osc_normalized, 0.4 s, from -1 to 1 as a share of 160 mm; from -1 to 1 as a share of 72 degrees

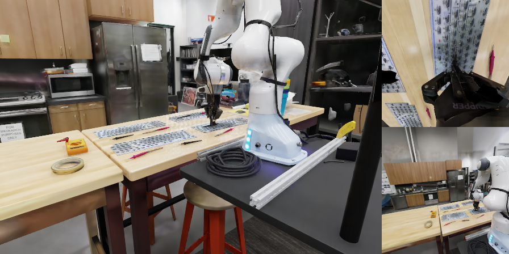R 391 -162 20, 0 2 -100, -99 14 0, 10. Camera -413 720 358, 71 -64 -29, -67 -74 -1

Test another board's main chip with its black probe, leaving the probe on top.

[0.001, 0.001, 0.003, 0.000, 0.000, 0.000, 0.40]
